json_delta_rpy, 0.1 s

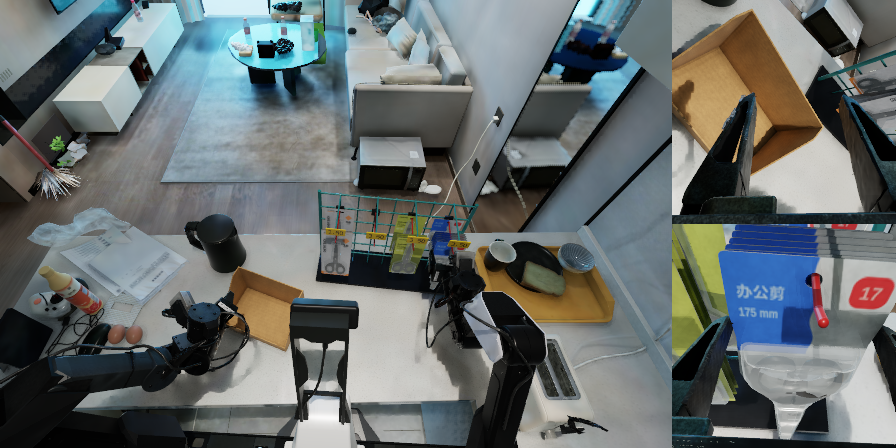R 476 -315 269, 98 -5 -20, -5 -100 0, 83. L 291 263 300, 86 7 -50, 41 -68 61, 47. Camera -43 -19 1051, 62 2 -79, 6 -100 1

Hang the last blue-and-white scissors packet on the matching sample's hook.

{"right": {"position": {"x": 0.7, "y": -0.2, "z": 0.0}, "grip": 0.42}, "left": {"grip": 0.48}}
